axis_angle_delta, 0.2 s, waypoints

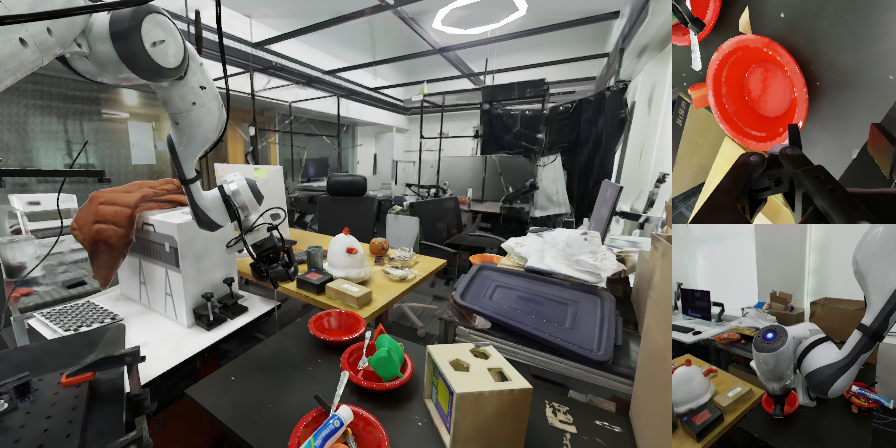R 589 306 180, 30 -34 -89, -62 64 -45, 54. Camera 232 -478 533, 56 80 -20, 82 -57 -1

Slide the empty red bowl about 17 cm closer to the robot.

position: 2.0 0.6 -2.7; rotation: -0.32 -0.78 0.54 3.0; gripper: 5.4
